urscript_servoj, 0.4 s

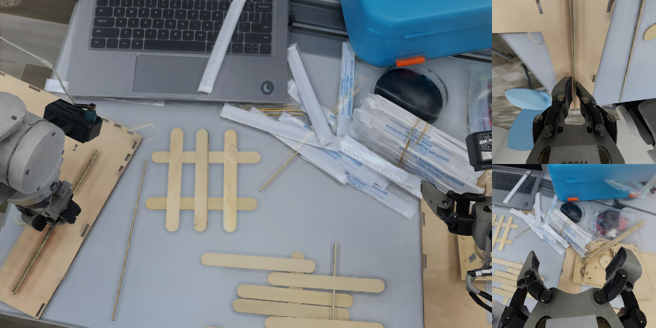R joints -99 -79 94 -128 -77 -5 66, 454 -235 144, 81 13 -58, 16 -99 0, 126. L joints 18 -46 13 -79 0 9 -62, 437 282 23, 0 0 -100, -42 -91 0, 5. Camera 116 29 1023, 37 1 -93, 2 -100 0
servoj([-1.7305, -1.3749, 1.6354, -2.2305, -1.3444, -0.0822, 1.1538]) # right
rq_move(0) # right
servoj([0.3161, -0.8051, 0.2193, -1.3870, 0.0034, 0.1550, -1.0818]) # left
rq_move(245) # left

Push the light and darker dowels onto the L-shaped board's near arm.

servoj([0.3239, -0.8106, 0.2208, -1.3770, 0.0033, 0.1527, -1.0736]) # left
rq_move(215) # left
